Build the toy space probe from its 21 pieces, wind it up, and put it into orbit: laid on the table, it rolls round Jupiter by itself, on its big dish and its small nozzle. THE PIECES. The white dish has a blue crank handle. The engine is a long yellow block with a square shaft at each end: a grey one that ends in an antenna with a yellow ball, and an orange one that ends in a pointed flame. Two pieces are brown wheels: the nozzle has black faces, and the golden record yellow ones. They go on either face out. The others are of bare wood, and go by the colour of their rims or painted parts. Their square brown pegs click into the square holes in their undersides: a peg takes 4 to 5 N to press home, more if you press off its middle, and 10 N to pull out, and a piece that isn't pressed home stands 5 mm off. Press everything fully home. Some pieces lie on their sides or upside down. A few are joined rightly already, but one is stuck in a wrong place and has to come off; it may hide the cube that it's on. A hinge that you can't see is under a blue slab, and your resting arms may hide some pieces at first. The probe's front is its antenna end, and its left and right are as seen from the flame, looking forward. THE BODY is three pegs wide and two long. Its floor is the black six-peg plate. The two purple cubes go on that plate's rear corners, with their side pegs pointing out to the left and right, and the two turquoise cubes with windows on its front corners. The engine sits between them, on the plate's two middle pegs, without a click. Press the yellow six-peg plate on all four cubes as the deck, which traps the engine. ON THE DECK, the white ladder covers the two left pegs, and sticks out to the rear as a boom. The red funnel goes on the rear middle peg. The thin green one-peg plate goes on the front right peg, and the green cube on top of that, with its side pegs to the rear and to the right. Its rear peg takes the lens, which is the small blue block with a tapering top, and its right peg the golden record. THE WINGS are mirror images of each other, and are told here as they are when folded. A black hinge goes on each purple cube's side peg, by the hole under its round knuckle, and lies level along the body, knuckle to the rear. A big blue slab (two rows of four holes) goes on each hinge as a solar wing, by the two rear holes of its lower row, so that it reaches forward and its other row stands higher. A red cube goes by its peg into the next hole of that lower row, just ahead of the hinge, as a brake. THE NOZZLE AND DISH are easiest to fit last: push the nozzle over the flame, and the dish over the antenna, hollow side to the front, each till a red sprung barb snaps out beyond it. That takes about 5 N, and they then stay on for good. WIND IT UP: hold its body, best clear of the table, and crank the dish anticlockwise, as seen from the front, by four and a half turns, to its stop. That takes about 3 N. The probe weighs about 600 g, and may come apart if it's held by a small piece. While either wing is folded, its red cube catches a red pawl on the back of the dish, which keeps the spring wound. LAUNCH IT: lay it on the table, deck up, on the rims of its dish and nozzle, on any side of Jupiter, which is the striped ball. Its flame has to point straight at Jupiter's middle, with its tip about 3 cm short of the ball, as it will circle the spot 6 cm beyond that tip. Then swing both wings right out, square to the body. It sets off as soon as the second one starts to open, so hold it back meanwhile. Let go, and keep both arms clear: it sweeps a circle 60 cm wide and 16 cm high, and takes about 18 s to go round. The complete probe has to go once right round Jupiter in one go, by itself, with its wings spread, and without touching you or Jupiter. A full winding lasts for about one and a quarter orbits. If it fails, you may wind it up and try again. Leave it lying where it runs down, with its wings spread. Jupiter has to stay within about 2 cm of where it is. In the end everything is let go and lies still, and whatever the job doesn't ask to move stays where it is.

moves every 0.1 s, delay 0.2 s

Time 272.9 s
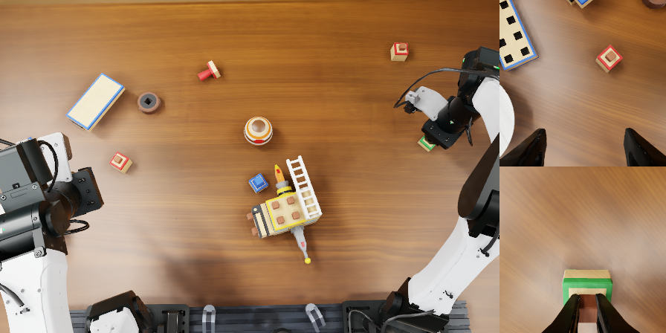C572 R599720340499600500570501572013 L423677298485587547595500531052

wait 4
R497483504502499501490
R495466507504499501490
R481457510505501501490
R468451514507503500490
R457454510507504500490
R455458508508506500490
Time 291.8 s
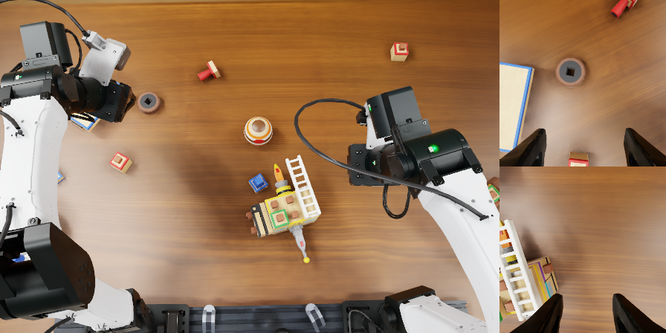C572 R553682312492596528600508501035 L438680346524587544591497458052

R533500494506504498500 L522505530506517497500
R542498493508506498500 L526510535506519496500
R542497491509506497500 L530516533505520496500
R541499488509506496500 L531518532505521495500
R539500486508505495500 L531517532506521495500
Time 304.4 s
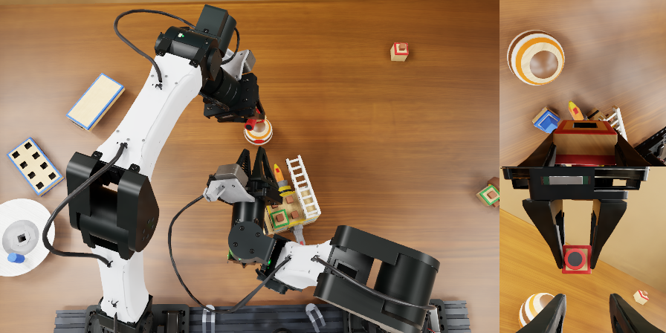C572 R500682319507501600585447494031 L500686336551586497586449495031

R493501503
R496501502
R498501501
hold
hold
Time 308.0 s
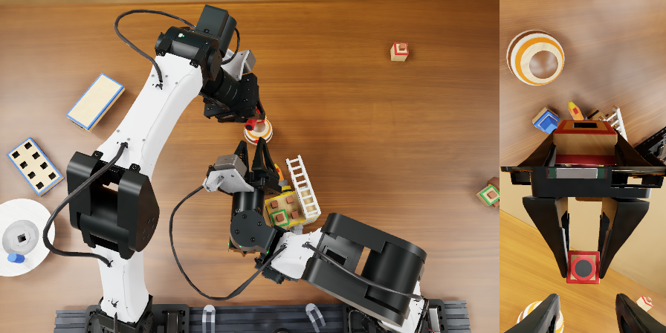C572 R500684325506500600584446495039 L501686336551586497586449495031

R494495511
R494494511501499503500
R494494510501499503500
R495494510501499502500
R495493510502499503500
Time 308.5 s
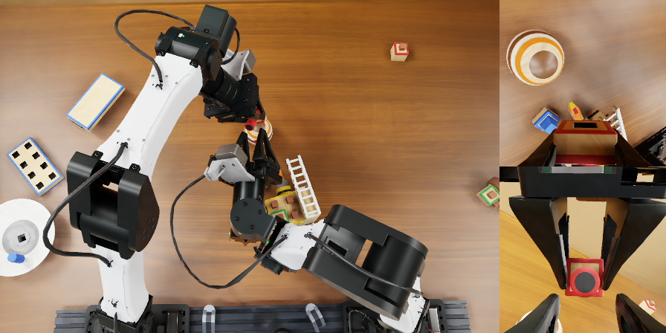C572 R500684330506501600584446496039 L501686336551586497586449495031

R495493508502499502500
R495493505
R494492503502499503500
R495492502502500503500
R495492502502500503500
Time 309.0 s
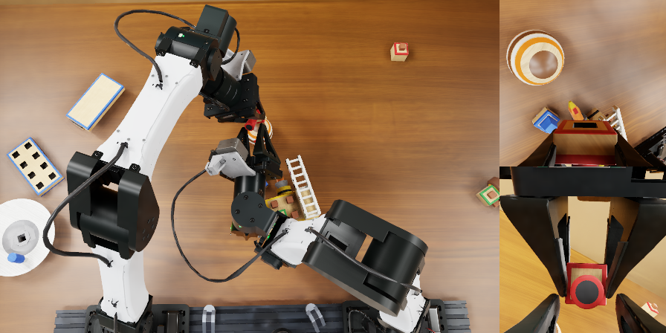C572 R500685332505501600584446496039 L501686336551586497586449495031

R495492502502500503500
R497494502
R498496501
R499498500
hold
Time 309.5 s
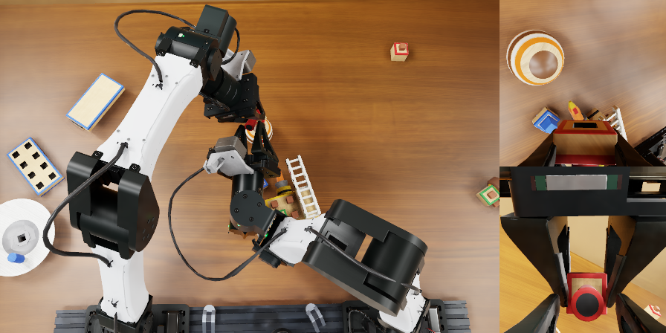C572 R499683332505500600585448496039 L501686336551586497586449495031

hold
R500500500500500499470
R500500500500500499470
R500500500500500499485
R500500500500500499492
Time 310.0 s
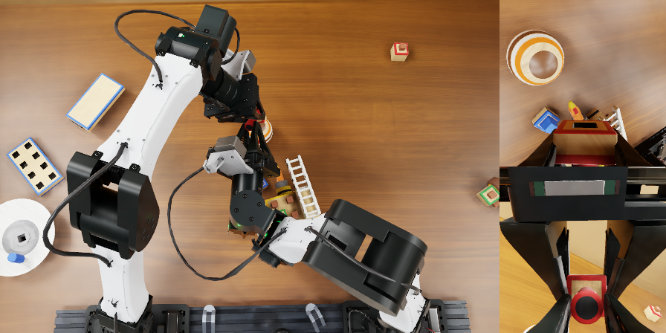C572 R499683332505500600585448496018 L501686336551586497586449496031

R500500500500500500492
R500500500500500500492
hold
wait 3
L500500500500500500523
L500500500500500500523
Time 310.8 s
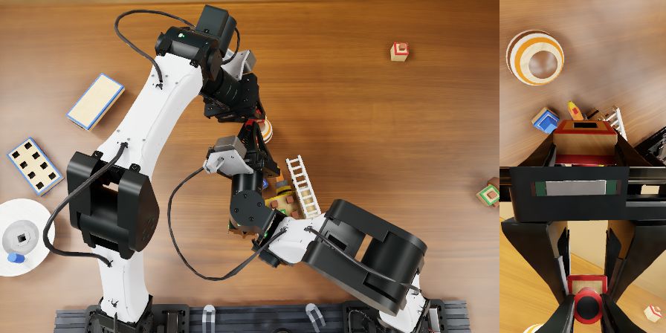C572 R499683332505500600585448496018 L501686336551586497586449496031

L499500500500500500514
hold
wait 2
L494489504500500498500
L488478507501500496500
L480469510504500497500
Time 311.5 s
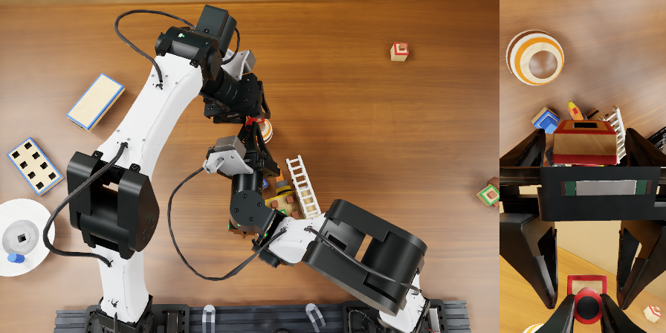C572 R499683332505500600585448496018 L501686336551586496586449496052

L471462514509499499500
L471464512510499501500
L466469507512498503500
L459471504515497505500
L454472501515496506500
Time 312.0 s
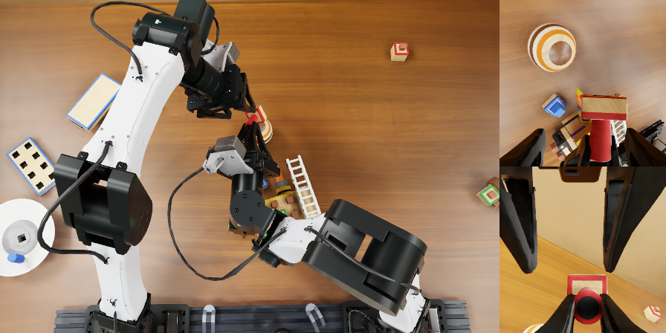C572 R499683332505500600585448496018 L492680337551586496586449499052

R494501504496496501490 L451475496515495508500
R488502507491492501490 L451480492514494509500
R486496509491489505490 L453482489512494510500
R487484508492490513490 L453483487511494510500
R488483506491490515490 L452484486512494511500
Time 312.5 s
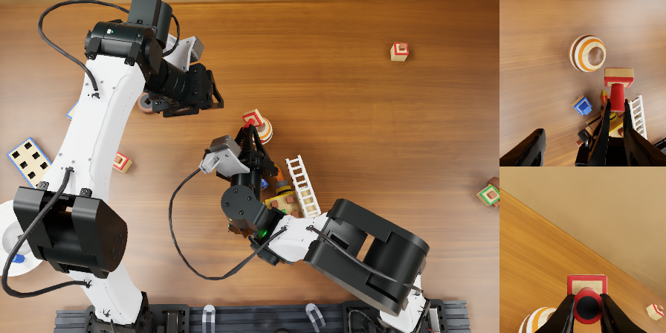C572 R497689334500511599580440506018 L476674335545589511589455500052

R489487503490491514490 L453486485511494511500
R492489500489492515490 L454487483511493512500
R494490498488493515490 L454489481511493512500
R496490498488495514490 L455491479510493512500
R498489496488496514490 L455492478510493513500
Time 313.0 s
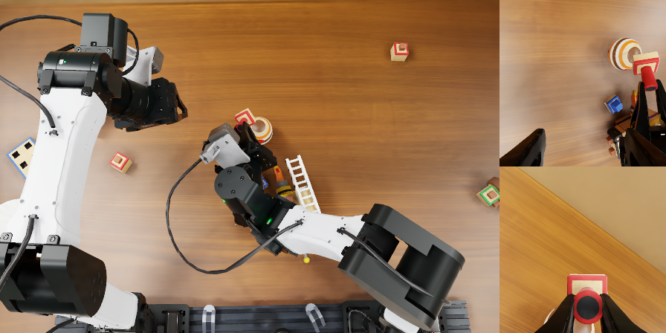C572 R494691334489530595581448526018 L460672328534591524593464505052

R499489494487497514490 L455494477510492514500
R501490492487498514490 L455495476509492514500
R502488491487500514490 L456497474508492514500
R504489489487501513490 L457499473508492515500
R505489489487502513490 L458501472508492515500
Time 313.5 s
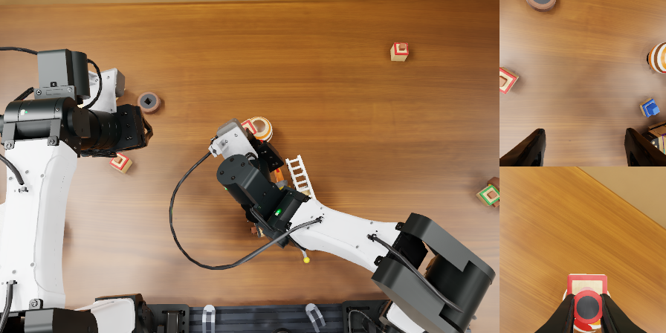C572 R496694331484550585583460539018 L445672319519591536596475512053

R507489487487503513490 L459502470507491516500
R508489485486504512490 L460504468506491516500
R508489485487504512490 L462505468505491516500
R510488481485506512490 L463507468505490516500
R515489476482507512490 L464509467504490517500
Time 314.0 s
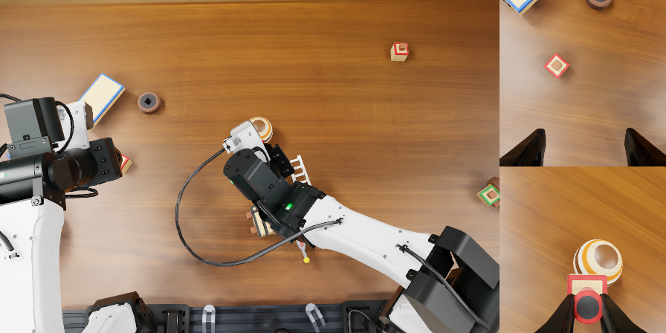C572 R501697325483567572586475543018 L432675307502590544597487523053

R509487483488506511490 L473505475502492514500
R510486481488508512490 L482500486501496510500
R513489477486508509490 L488497494501498507500
R512489481489508508490 L490497495500498505500
R508486485492508509490 L491497496501498505500
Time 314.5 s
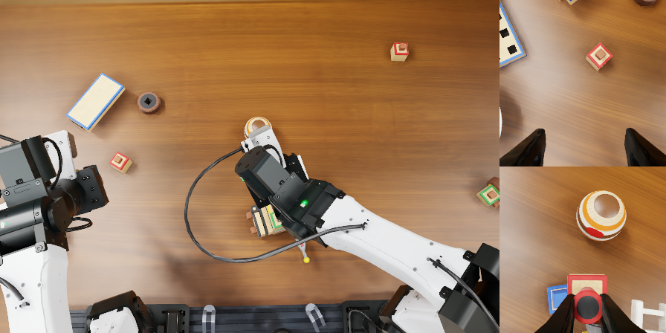C572 R509698314486582555591488541018 L425678299488588546595497530053

R509487484492507508490 L492496496501498505500
R510489484492507506490 L494497497501499504500
R508488487494506506490 L496498498
R505489491496505505490 L498500499
R505490493499504505490
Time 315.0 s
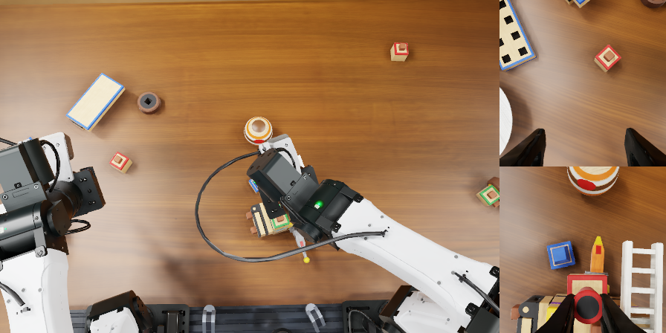C572 R513697307486588545594497534018 L423677299484587547595501531053

R505491494501503504490
R507493493502502503490
R509497491
R511502488
R511505489
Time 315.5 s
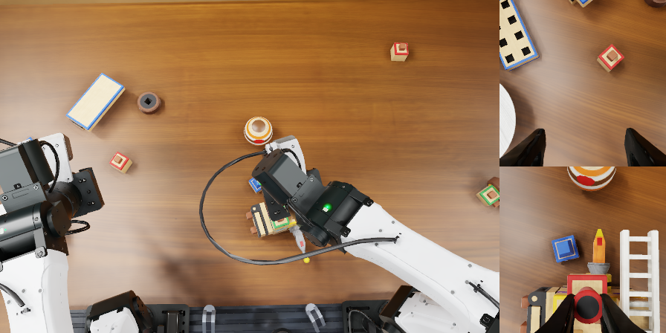C572 R514694306483588545595502531018 L423678298484587547595501531053

R510505491
R508505493
R508505493
R508504493
R508505493
R506503495
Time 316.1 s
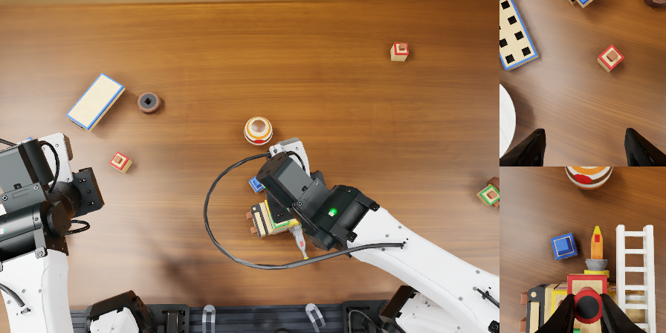C572 R515694305483588545595502531018 L423677298484587547595501531053

R504502497
R503501498
R502501499
hold
hold
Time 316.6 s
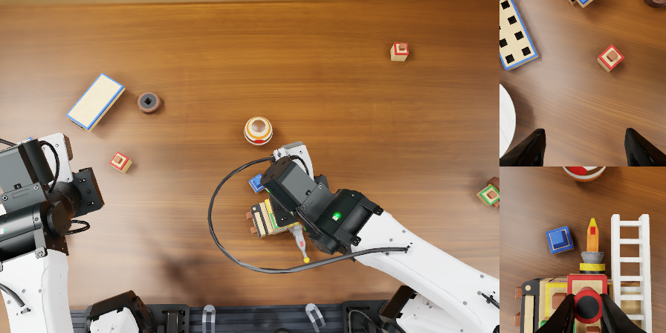C572 R517695304484588545595502530018 L423678298484587547595501531053

hold
hold
R501501500
R501502500
R501502499
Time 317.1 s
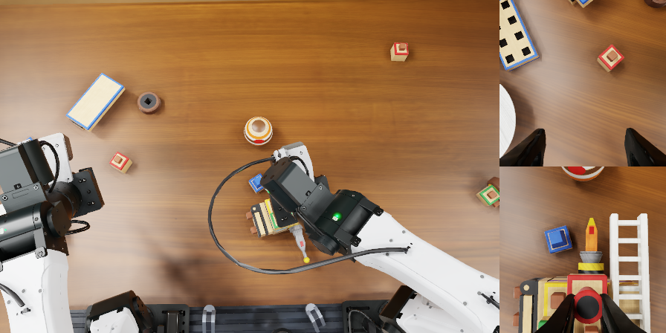C572 R517695304484588545595501530018 L423678298484587547595501531053

R501501498
R502500498501500500490
R502500497
R503500497502500500490
R502500497
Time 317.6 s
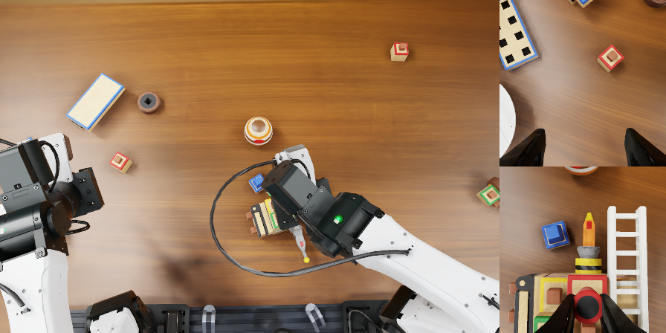C572 R518696303485588545595500530018 L423678298484587547595501531053

R502499498502500500490
R502499499
hold
hold
hold
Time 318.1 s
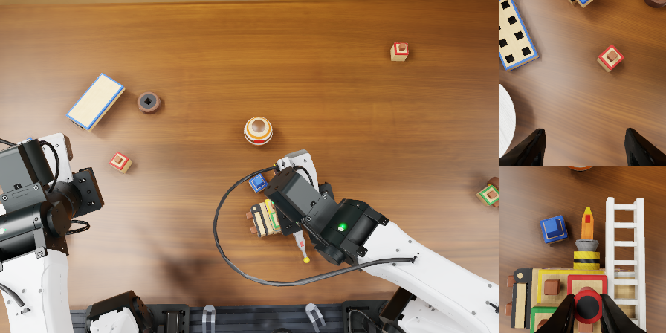C572 R519696301485587546595500531018 L423678298484587547595501531053

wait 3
R503500504502502500490
R504499506502503500490
R505499506502503500490
R502499504
R500498501501500500490
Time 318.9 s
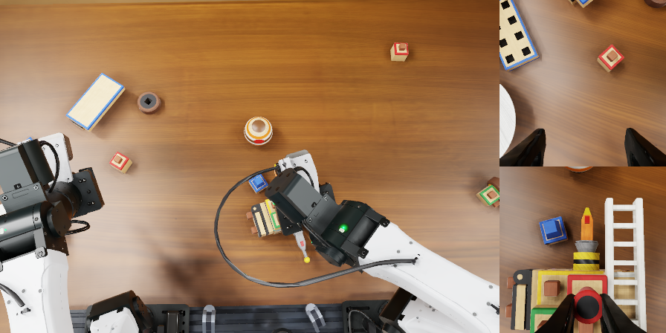C572 R519696301485587547595500530018 L423678298484587547595501531053

R500498501
R500498502
R500498502
R500498502
R500499502
R500498502
R500498502
R500498502
R500499502
R499498501
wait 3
R500500501
R500502501499500499490
R500504500
R499505500
R499506501
R498506502
R497507501
R497507501
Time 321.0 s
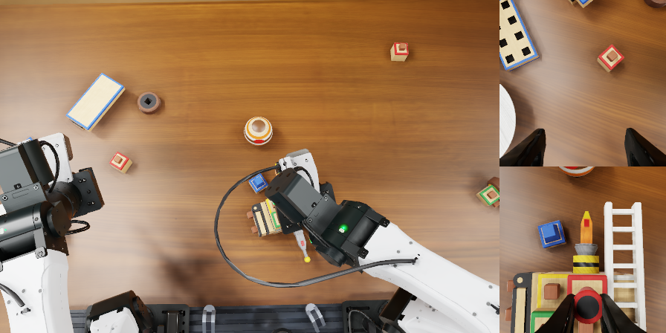C572 R519696302485586549596500530018 L423678298484587547595501531053

R498506499
R499505498
R499505498
R499505498
R499505498
R499505498
R499505498
R499505498
R499505498
R499504498
R500504497
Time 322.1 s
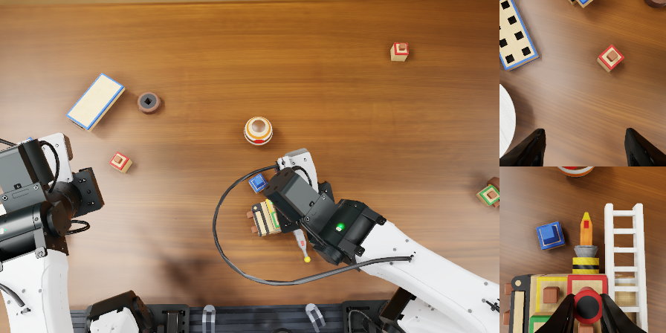C572 R519697303486586549596499529018 L423678298484587547595501531053

R500504497
R500504497
R500504497
R500504497
R498504496
R497503495498498499490
R496503495
R496503495
R497503495
R497503495
R498503494
R500503494
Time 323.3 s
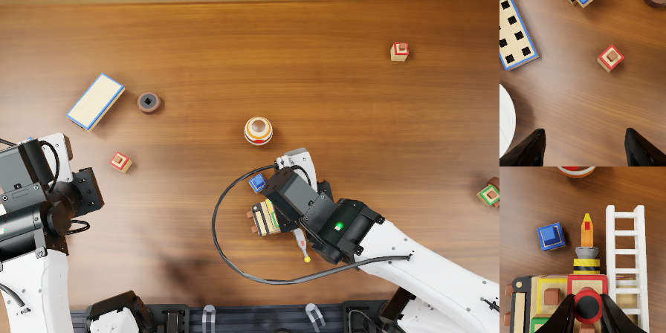C572 R519697303486586549596499530018 L423678298484587547595501531053

R500503493498499499490
R500503493497499499490
R501503493497499499490
R500503493
R501503493498499499490
R501503493497499499490
R500503493
R500503494
R500503494
R499502495
R499502495
R499502496
R499502497
R498497501
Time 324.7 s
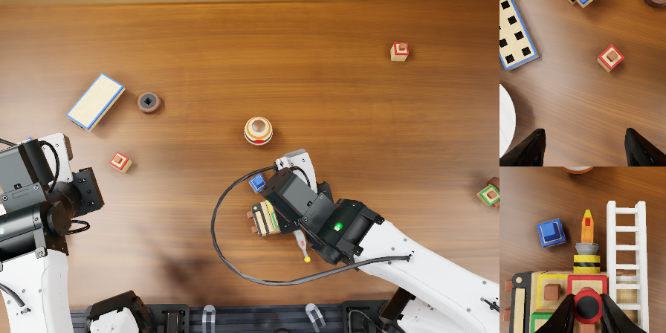C572 R519698301488588545595497531018 L423678298484587547595501531053

R498497501
R498497500
R498497500
R498498500
R498498500
R499498500
R499498500
R499498501
R499498501
R499498501
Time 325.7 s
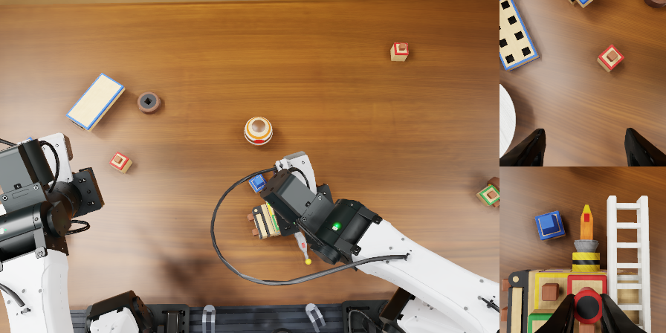C572 R519698301488588545595498531018 L423678298484587547595501531053

R499498501
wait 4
R503506497500499500490
R506514492499498500490
R507519489496498498490
R509524487493498495490
R509527485491498494490
R511530483489497493490
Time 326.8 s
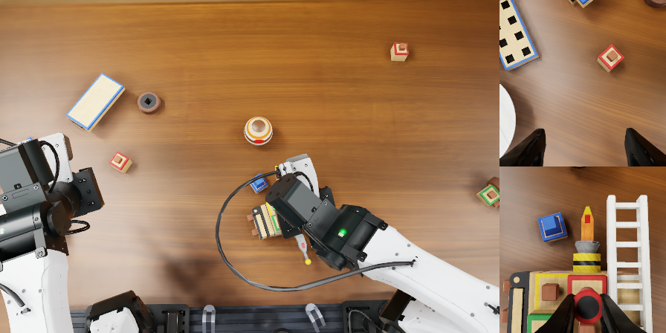C572 R519699300484587548595500531018 L423678298484587547595501531053

R510528483490497493490
R510526484490497493490
R510526484490498493490
R510526484490498493490
R507519489493498495490
R504512494496498496490
R502506498498499497490
R500499502501499499490
R500499502
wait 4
R500500501500500499524
R500500501500500499524
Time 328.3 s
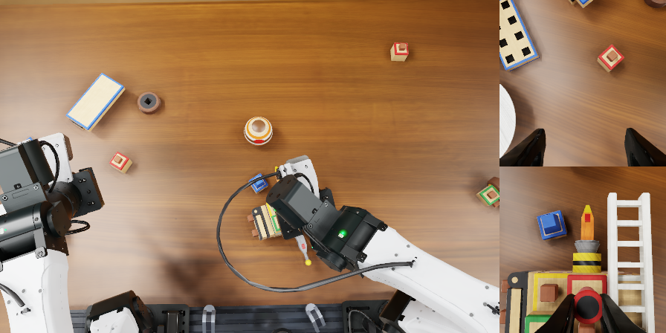C572 R519699300484587547595501531018 L423678298484587547595501531053

R500499502500500499515
R501499503
R501499503
R501499503
R501487498
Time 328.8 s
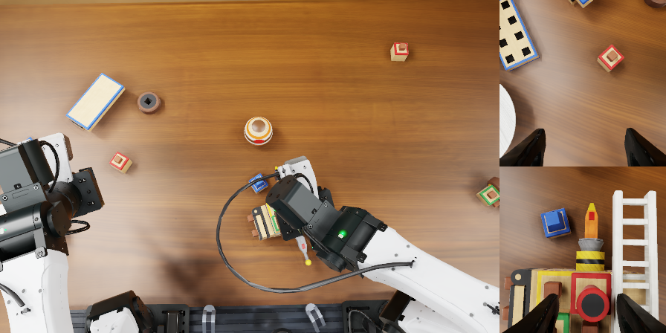C572 R519700299483587546595501533041 L423678298484587547595501531053

R500474493502500500500
R509464500504505502500
R520458510507512505500
R530469520508516505506
R536483527508518503506
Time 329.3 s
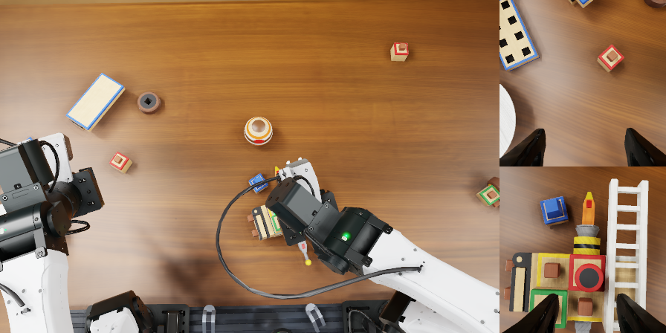C572 R522694297486588545595499532041 L423678298484587547595501531053

R540493528506518501500
R528498519504512500500
R530500516504512500505
R536502516505513500505
R544503518505516499500
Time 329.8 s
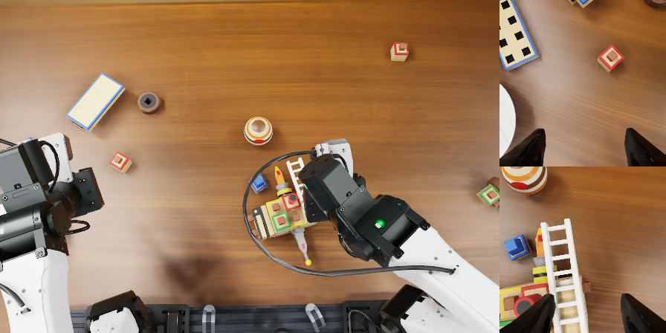C572 R533689306492585552599501513048 L423678298484587547595501531053

R546504516504517499500
R547505514504517498500
R548506512504517498500
R548507508504517498508
R549509506504517498508
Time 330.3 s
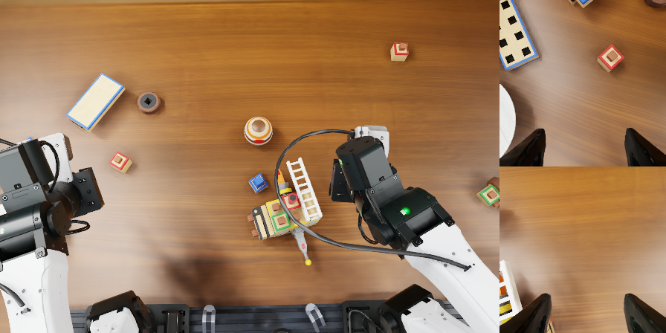C572 R550689314504582557599503489050 L423678298484587547595501531053

R549510504504517498500
R549511501503516497505
R549512498503516497505
R548512496502516497500
R534509494501511497500
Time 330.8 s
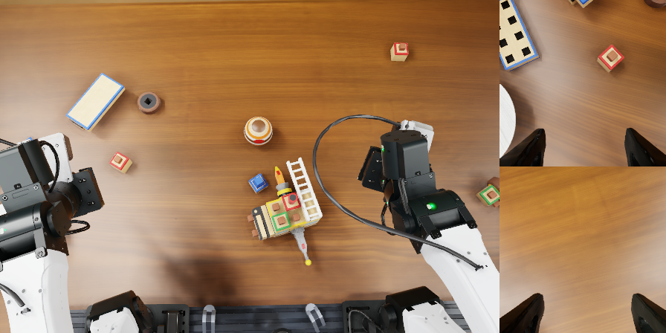C572 R569692318518578560594504467062 L423678298484587547595501531053

R533510492501511497500
R538512490502512497500
R545514488502515496500
R532512489501511497500
R530513486501511497500
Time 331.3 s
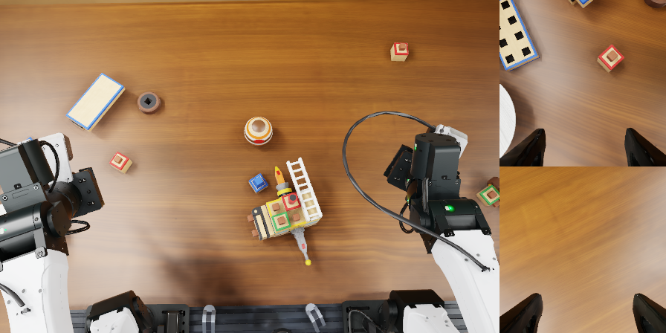C572 R584695317530576558587504451062 L423678298484587547595501531053

R535514483501512497500
R542516479501515497500
R529513483500511497500
R527513482500510497500
R531514479501512497500
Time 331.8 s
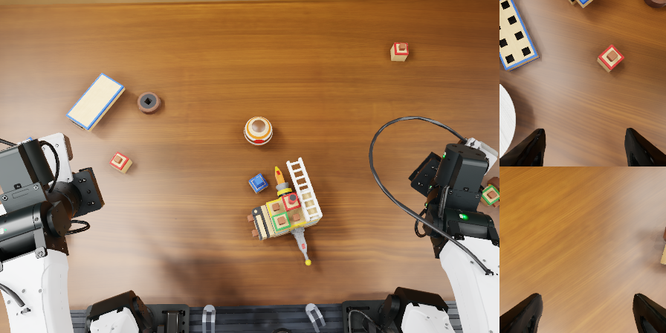C572 R597699313541573554578503437062 L423678298484587547595501531053

R538517473501515497500
R526514478500510497500
R522514479499509498500
R522513479500509498500
R523514477500510498500
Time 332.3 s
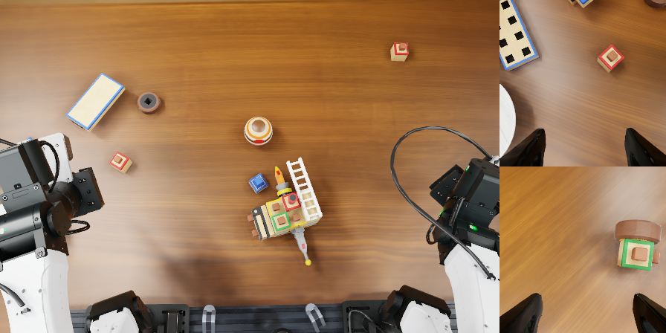C572 R609702307551571549568502427062 L423678298484587547595501531053

R518516479499509499500
R513514483499507499500
R510515488498504500500
R508516492498503500500
R506516494
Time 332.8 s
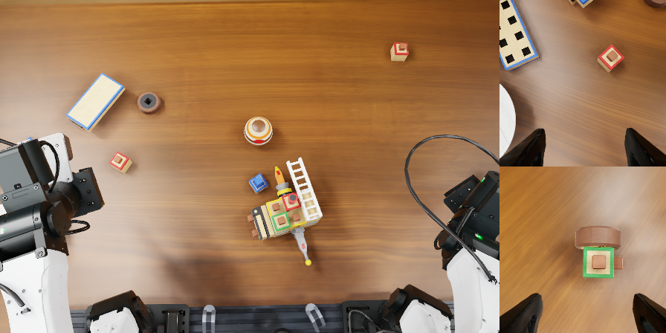C572 R617705302558568545559502419062 L423678298484587547595501531053

R505516494
R505515495
R504515496
R502515495
R500513494
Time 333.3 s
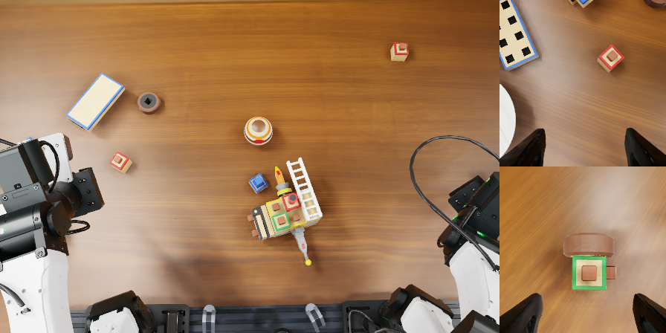C572 R621708303560567543558501419062 L423678298484587547595501531053

R499511493
R498509494
R498508494
R498508494
R498508494
